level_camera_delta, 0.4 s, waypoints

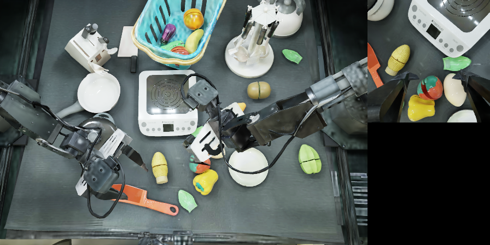R 28 710 205, -51 83 21, 67 24 70, 65. L -110 708 100, 68 64 -36, 59 -20 78, 65. Camera 818, 0 95 32, 100 0 0

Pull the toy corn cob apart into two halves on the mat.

R474502519470540479500 L515503478537537514500
